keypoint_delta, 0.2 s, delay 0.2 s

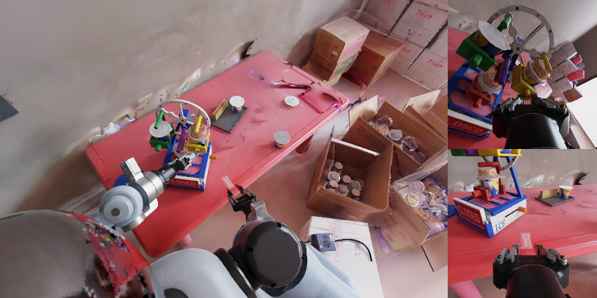R 36 862 385, -39 50 77, 90 0 45, 36. L -94 666 424, 51 40 76, 70 -71 -9, 16. Camera 883, 0 83 55, 100 0 0

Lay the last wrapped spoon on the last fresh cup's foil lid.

R496502504496499499504499503 L500500500489511502511489499
